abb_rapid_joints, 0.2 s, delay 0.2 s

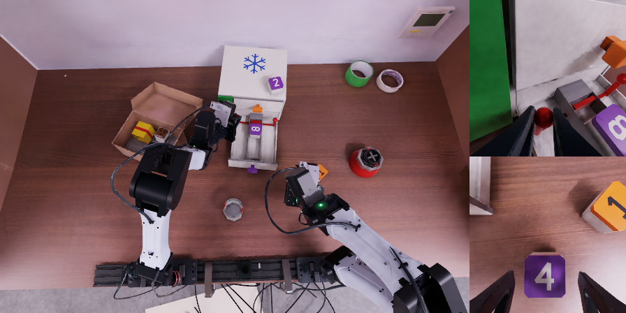R joints 27 67 29 -28 16 33, 235 -174 57, 47 -6 -88, -14 -99 0, 59. L joints -19 127 61 43 22 -5, 498 17 56, 70 -62 -36, -58 -78 22, 17. Camera 29 34 894, 36 -1 -93, -2 -100 0
T_ROB_R: MoveAbsJ [27.2,67.0,29.0,-28.3,16.0,32.7], vmax, fine, tool0;
T_ROB_R: g_MoveTo 59.2;
T_ROB_L: MoveAbsJ [-19.5,127.0,61.1,43.1,21.5,-4.9], vmax, fine, tool0;
T_ROB_L: g_MoveTo 16.6;

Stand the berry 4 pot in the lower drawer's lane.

T_ROB_R: MoveAbsJ [27.3,70.3,26.5,-22.7,16.0,31.8], vmax, fine, tool0;
T_ROB_R: g_MoveTo 60.1;
T_ROB_L: g_MoveTo 0.0;
